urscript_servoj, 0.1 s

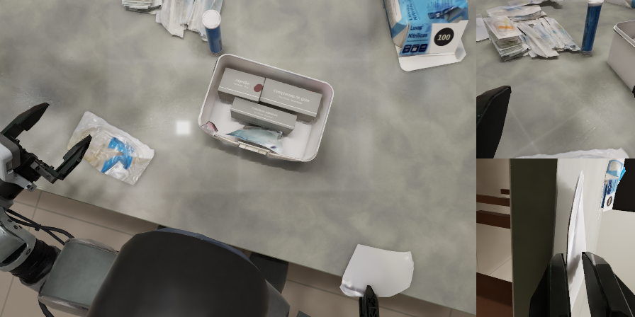R joints 41 -44 6 27 -70 -24 -68, 35 -304 17, 92 21 -33, 32 7 94, 11. L joints 11 18 79 -41 -23 51 -82, 158 289 172, 91 -32 -25, -32 -95 3, 82. Camera 157 4 695, 7 2 -100, 31 -95 0
servoj([0.7231, -0.7683, 0.0999, 0.4653, -1.2220, -0.4164, -1.1901]) # right
rq_move(221) # right
servoj([0.1866, 0.3190, 1.3709, -0.7182, -0.3938, 0.8872, -1.4235]) # left
rq_move(0) # left

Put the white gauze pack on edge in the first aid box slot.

servoj([0.7799, -0.7906, 0.0809, 0.4026, -1.1994, -0.4171, -1.1476]) # right
rq_move(255) # right
